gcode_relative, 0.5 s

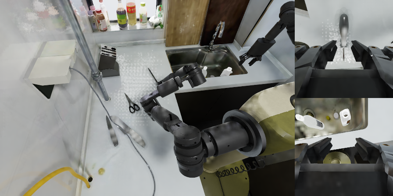R 447 -315 338, 12 -4 -99, -32 -95 0, 58. L 496 275 260, 48 17 -86, -13 98 12, 36. Camera -79 558 1008, 54 -16 -82, -28 -96 0

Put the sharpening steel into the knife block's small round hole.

T1 G91 G1 X0.0 Y0.0 Z0.0 A0.0 B0.0 C0.0 S58.8
T2 G91 G1 X11.4 Y0.5 Z-18.6 A0.2 B-0.2 C-0.2 S31.7
